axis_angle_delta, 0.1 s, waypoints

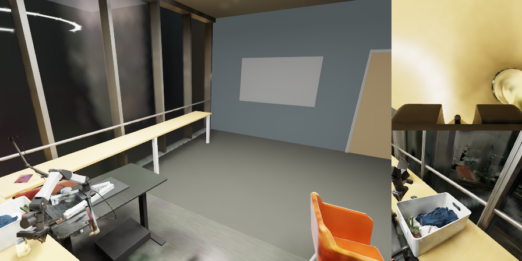R 401 290 47, 22 17 -96, 62 -78 0, 7. Camera 598 1672 1090, -74 -60 -30, -63 78 0

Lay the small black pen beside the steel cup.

position: 1.6 0.8 -2.6; rotation: 0.17 -0.28 0.95 7.6; gripper: 0.0
